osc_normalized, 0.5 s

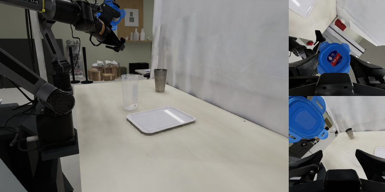R 213 -86 325, 54 78 -30, 61 -61 -50, 98. L 224 -23 429, 18 -96 -23, 61 -7 79, 88. Camera 48 -833 323, 36 88 -29, 93 -38 0

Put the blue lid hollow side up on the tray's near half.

[-0.188, -0.032, 0.316, 0.201, -0.013, 0.171, -1.00, -0.028, 0.039, 0.147, -0.225, 0.153, 0.073, -0.66]
